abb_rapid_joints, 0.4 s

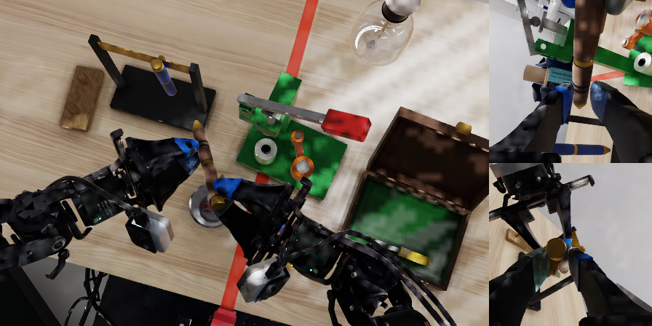R joints 7 33 -46 86 -33 -2 45, 226 39 209, 26 96 6, 56 -20 81, 16. L joints -13 -60 66 98 20 27 -11, 271 81 183, 69 -70 -17, -40 -18 -90, 15. Camera 135 -21 818, 21 6 -98, 27 -96 0
T_ROB_R: MoveAbsJ [7.0,32.6,-46.1,85.8,-32.7,-1.6,44.7], vmax, fine, tool0;
T_ROB_R: g_MoveTo 15.5;
T_ROB_L: MoveAbsJ [-12.5,-60.4,66.2,97.6,20.5,26.8,-11.5], vmax, fine, tool0;
T_ROB_L: g_MoveTo 15.4;

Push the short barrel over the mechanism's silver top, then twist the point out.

T_ROB_R: MoveAbsJ [0.5,26.1,-44.3,79.1,-23.6,-7.4,49.3], vmax, fine, tool0;
T_ROB_R: g_MoveTo 0.0;
T_ROB_L: MoveAbsJ [-0.6,-45.2,57.1,82.6,17.9,43.3,-25.0], vmax, fine, tool0;
T_ROB_L: g_MoveTo 0.0;
